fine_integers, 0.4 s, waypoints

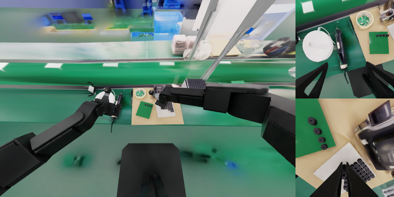R 516 -64 22, 8 8 -99, 84 -54 2, 10. L 454 239 126, 47 -13 -87, -27 -96 0, 99. Base. Camera 216 27 632, 50 0 -87, 0 -100 0
51550,-6437,2236,-27292,-14853,-1627,954,45358,23853,12631,29443,-3995,7746,9918,0,0,0

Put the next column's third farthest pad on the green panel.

51329,-5784,3766,-27196,-14984,-1506,840,45371,23846,12628,29435,-3984,7753,10000,0,0,2
